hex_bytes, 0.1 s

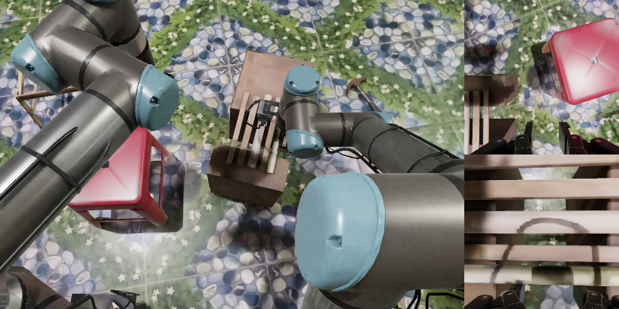R 146 912 401, 1 100 -1, 25 1 97, 60. L -193 633 385, -1 100 0, -97 -1 24, 34. Camera 1156, -1 93 36, 100 1 0

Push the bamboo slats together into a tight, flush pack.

8358038018008008005098008008008008008009D4
